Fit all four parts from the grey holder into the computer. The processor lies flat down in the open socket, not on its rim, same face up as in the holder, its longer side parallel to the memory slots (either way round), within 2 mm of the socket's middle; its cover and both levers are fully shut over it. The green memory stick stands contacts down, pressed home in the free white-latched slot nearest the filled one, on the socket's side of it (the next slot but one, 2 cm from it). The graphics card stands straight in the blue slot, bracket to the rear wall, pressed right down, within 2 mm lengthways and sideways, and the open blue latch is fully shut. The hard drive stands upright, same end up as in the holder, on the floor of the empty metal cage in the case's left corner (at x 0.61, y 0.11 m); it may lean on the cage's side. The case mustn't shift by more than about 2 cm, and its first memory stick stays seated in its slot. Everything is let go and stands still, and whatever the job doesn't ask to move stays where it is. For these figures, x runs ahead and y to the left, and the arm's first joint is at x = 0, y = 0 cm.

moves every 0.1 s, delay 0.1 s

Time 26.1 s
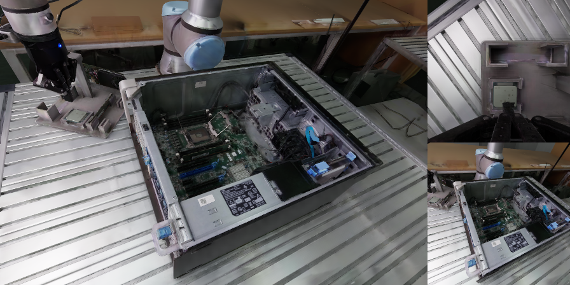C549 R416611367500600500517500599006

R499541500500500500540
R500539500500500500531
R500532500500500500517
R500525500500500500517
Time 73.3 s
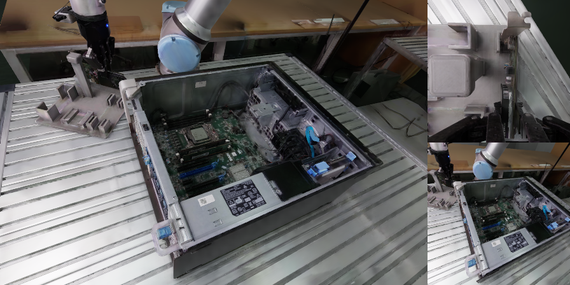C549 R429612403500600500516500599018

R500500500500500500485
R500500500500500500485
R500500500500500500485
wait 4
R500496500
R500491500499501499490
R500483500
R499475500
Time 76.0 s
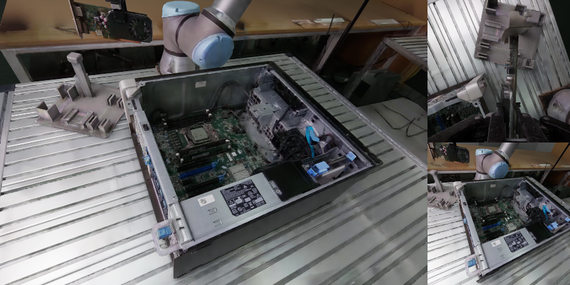C549 R459558375502600502494498600016

R585499426501483499490
R586499426500483499490
R586499426500483499490
R586499425500483499490
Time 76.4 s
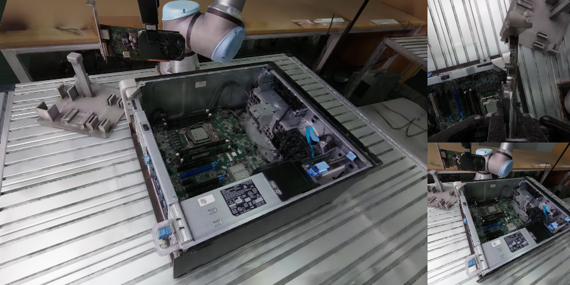C549 R479558357502600503479497598016

R586506426501483498490
R585512426501483498490
R577528433501484498490
R569543441500486499490
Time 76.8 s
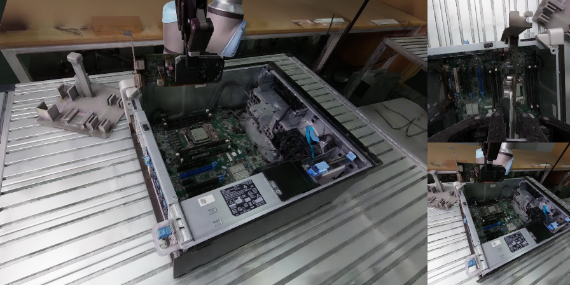C549 R499559339503600504466497594016

R548561460500491499490
R529574477500495500490
R511582488
R499586495
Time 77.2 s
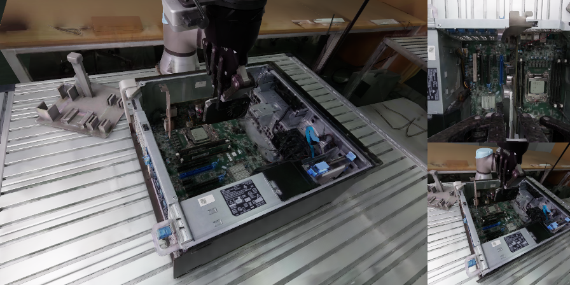C549 R511572328503600505457497590016

R494580497
R491573498
R492557498
R494544499
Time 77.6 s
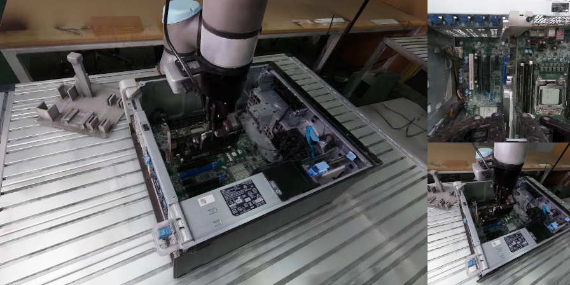C549 R511591327503600505457497590016

R496528499
R498517499
R499509499
R499504500
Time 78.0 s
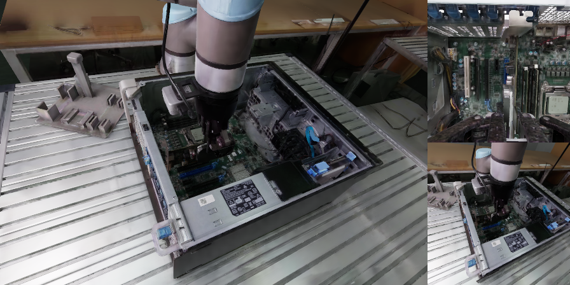C549 R510600327503600505457497590016

hold
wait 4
R501506500499500499490
R501513500
R500519499498499498490
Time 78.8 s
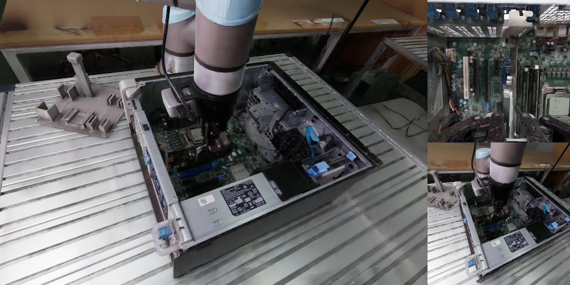C549 R509601327503600505457497590016

R499523498
R494518496
R491513495
R491511496
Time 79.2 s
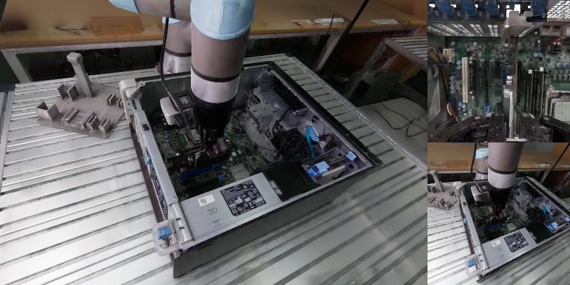C549 R509605326505600504456499590016

R493511497
R496511498
R499511499
R500510500
